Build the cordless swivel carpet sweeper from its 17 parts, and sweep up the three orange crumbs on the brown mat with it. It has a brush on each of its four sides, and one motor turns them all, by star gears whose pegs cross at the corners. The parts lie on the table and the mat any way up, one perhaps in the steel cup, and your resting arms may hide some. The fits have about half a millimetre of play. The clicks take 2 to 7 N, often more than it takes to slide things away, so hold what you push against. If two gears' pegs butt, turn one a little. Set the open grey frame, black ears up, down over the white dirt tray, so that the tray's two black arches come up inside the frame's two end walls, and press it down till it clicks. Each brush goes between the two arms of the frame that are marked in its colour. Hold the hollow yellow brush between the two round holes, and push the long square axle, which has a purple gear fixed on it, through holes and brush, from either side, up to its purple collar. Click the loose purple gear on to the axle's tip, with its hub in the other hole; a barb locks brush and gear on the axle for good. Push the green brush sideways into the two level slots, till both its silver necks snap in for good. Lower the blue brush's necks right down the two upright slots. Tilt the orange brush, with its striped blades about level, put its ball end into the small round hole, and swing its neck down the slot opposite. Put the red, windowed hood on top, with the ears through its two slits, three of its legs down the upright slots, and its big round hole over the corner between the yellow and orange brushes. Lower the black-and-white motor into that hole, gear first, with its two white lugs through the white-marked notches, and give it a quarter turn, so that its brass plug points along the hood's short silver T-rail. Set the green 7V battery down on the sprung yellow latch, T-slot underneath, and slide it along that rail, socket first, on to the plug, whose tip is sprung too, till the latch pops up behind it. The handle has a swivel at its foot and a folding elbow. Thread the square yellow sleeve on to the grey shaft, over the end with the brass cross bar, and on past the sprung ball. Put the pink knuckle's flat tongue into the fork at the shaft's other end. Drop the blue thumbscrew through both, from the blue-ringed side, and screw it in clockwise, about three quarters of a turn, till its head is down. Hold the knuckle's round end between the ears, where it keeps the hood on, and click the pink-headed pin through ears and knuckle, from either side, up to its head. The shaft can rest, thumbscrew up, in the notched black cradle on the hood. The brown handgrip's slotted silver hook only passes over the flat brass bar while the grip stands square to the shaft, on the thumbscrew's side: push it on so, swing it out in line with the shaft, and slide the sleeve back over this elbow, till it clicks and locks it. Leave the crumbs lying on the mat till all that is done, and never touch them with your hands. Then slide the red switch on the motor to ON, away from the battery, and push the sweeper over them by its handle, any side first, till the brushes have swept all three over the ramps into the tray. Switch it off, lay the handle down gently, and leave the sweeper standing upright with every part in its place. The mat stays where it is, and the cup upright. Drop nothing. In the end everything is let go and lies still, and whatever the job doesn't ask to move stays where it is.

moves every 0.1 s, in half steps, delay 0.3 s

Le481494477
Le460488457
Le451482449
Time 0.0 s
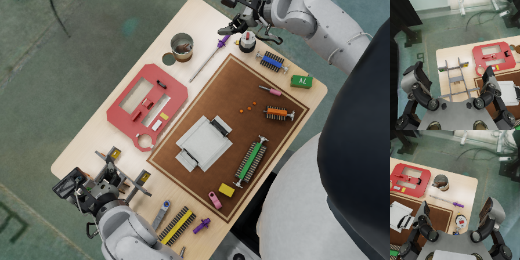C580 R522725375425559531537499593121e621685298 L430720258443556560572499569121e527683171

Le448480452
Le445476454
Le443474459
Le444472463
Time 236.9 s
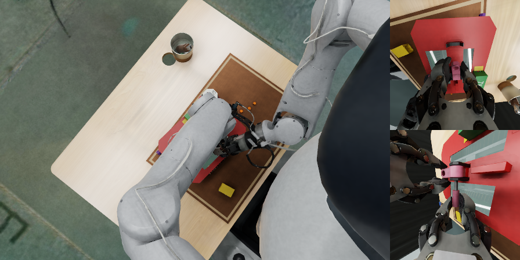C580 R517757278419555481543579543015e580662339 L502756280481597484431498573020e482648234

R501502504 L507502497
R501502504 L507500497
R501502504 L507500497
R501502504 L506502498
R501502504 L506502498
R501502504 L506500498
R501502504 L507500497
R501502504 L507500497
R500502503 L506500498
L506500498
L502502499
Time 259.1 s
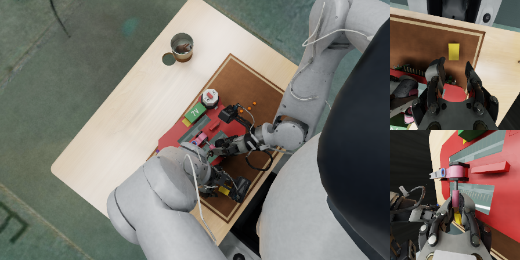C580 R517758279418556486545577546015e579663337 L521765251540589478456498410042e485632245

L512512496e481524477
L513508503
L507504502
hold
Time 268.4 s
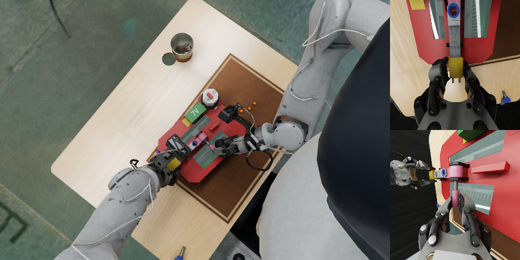C580 R517758279418556486545577546015e579663337 L483760268534588532569500428030e460633211

L509498508
L510500510
L510500510
L505500503
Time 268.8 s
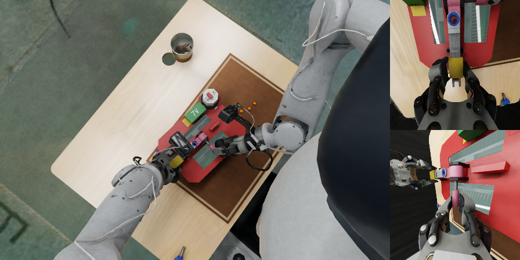C580 R517758279418556486545577546015e579663337 L485760270534588532569500428030e460634212

hold
hold
hold
L499500496
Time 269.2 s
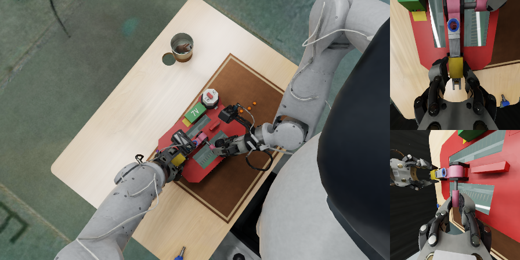C580 R517758279418556486545577546015e579663337 L486760271534588532569500428030e460634213

L498500494
L497500493
L494500492
L494500492
L495500491
L497498493
L496500495
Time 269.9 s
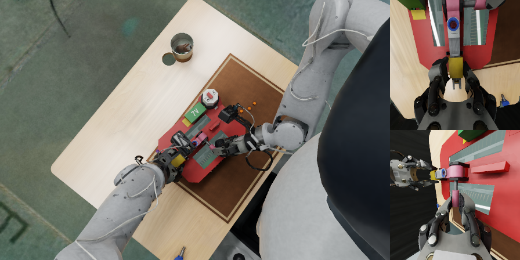C580 R517758279418556486545577546015e579663337 L486760270534588532569500428030e460634212

hold
hold
hold
hold
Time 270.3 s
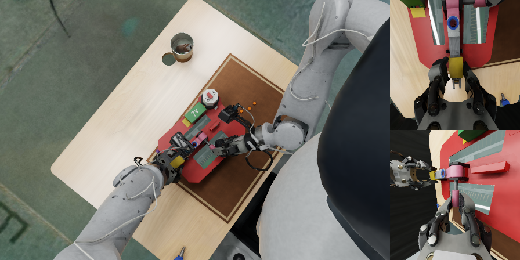C580 R517758279418556486545577546015e579663337 L485760270534588532569500428030e460634212

hold
hold
L502500499500500500514
L502500499500500500510
L500500500500500500508
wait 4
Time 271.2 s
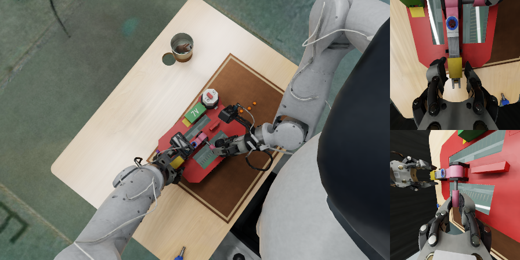C580 R517758279418556486545577546015e579663337 L485760269534588532569500428039e460634212

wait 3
L493476488
L484454477
L479460458501496502500
L486476442502492499500
L496498426500490497500
L498510427503490497500
L504514432502490496500
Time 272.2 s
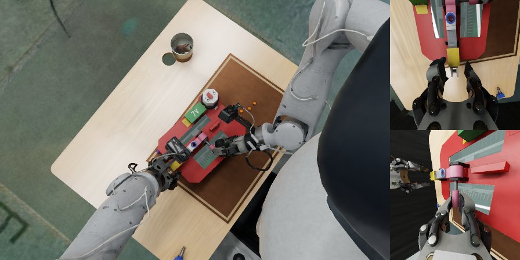C580 R517758279418556486545577546015e579663337 L483753264534588534570500429039e457627206

L506518431500490497500
L506518428502490499500
L506518425500490497500
L506518425501490494500
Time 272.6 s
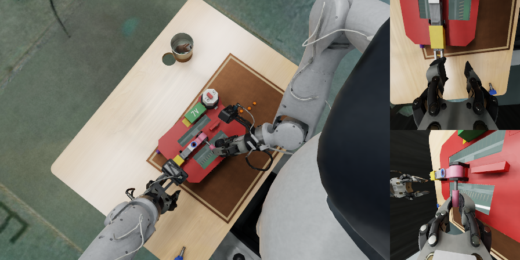C580 R517758279418556486545577546015e579663337 L482755250533587538575501434039e455627195

L503518428502488496500
L503520428502488499500e502508468
L506518428502490496500e504510471
L508518424502490496500
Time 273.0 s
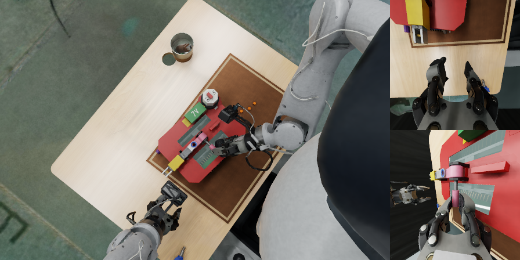C580 R517758279418556486545577546015e579663337 L482758236531585542579501439039e455628186

L501520425502490499500
L505520427500490497500
L502518426500488497500
L504518425500490497500
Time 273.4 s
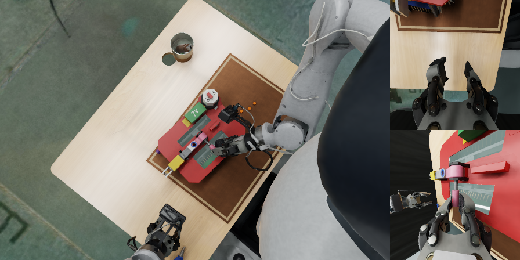C580 R517758279418556486545577546015e579663337 L483761222529584546584501445039e456630179

L504518425500490497500
L503520428502490499500
L504518432502490499500
L506512454500494497500
